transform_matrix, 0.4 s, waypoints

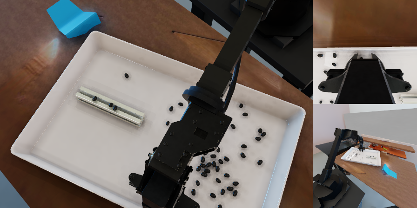R 436 133 15, 1 0 -100, 39 -92 0, 24. Camera 516 209 533, -31 -35 -89, -74 67 0
matrix: 0.923 0.385 0.010 0.436 0.385 -0.923 0.004 0.133 0.010 0.000 -1.000 0.015; gripper: 0.024

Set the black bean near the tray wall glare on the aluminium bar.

matrix: 0.916 0.401 0.012 0.434 0.401 -0.916 0.008 0.138 0.014 -0.003 -1.000 0.013; gripper: 0.025
